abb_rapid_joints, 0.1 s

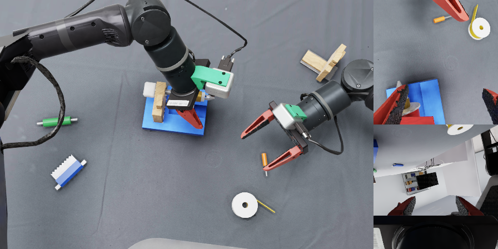R joints 16 149 -101 62 -74 -91, 345 -82 143, -61 77 -20, -79 -57 22, 72. L joints -31 162 -95 -21 70 41, 418 29 151, -34 -44 -83, -94 25 25, 72. Camera 206 41 921, 22 2 -97, 9 -100 0
T_ROB_R: MoveAbsJ [15.6,148.8,-100.6,62.0,-74.5,-90.6], vmax, fine, tool0;
T_ROB_R: g_MoveTo 71.5;
T_ROB_L: MoveAbsJ [-31.2,161.7,-94.9,-20.5,70.1,40.6], vmax, fine, tool0;
T_ROB_L: g_MoveTo 72.1;

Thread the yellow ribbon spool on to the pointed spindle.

T_ROB_R: MoveAbsJ [15.2,149.0,-101.6,64.1,-74.8,-91.5], vmax, fine, tool0;
T_ROB_R: g_MoveTo 72.1;
T_ROB_L: MoveAbsJ [-31.5,161.6,-92.8,-19.2,69.9,40.4], vmax, fine, tool0;
T_ROB_L: g_MoveTo 72.3;
